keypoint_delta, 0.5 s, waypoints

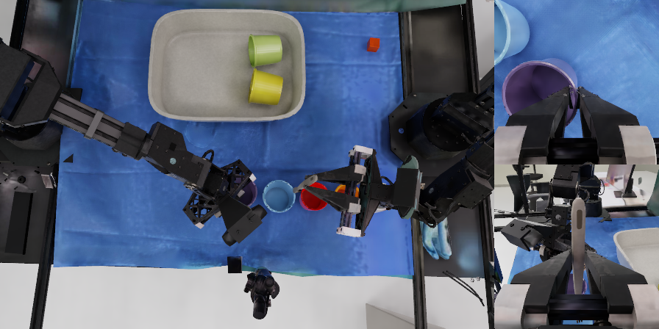R 112 651 108, -98 2 20, 20 -1 98, 10. L -35 830 94, 23 96 -14, -74 8 -66, 7. Camera 896, 0 98 21, 100 0 0

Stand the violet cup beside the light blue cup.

R500500501503499509499499489 L497492499481501485511499510
